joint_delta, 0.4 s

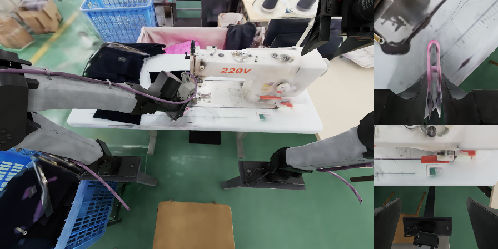R joints -10 85 111 -87 -6 -9, 274 -348 320, 50 2 -87, 0 -100 -2, 87. L joints -49 87 41 -3 -2 -2, 235 49 45, 46 -47 -76, -72 -70 0, 18. Camera -89 -3 558, 46 4 -89, 4 -100 -2

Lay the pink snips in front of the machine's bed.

L490492503500498499486
